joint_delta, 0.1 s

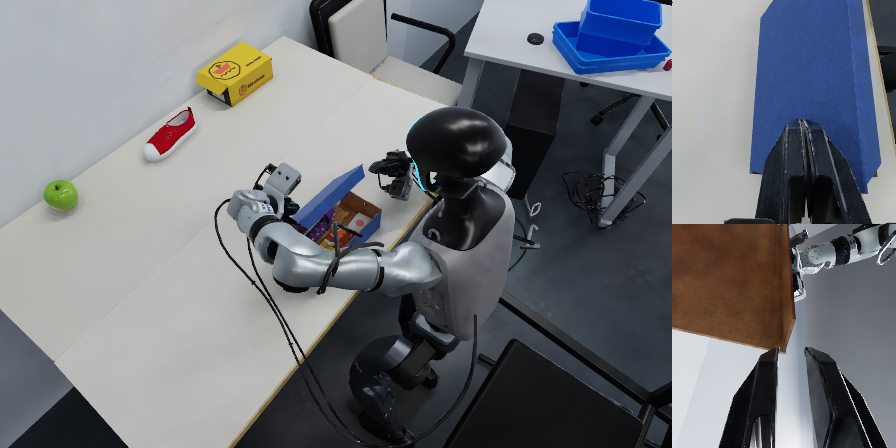R joints -30 -64 51 10 -77 15 -81, 246 -116 164, 20 91 36, -87 0 49, 16. L joints -126 73 -127 8 -77 -1 -60, 300 99 190, 0 -70 -71, -100 0 1, 0. Camera -145 516 958, 37 -46 -81, -78 -63 0

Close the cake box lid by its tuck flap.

R506484491545523480449501 L500499502497498500501500
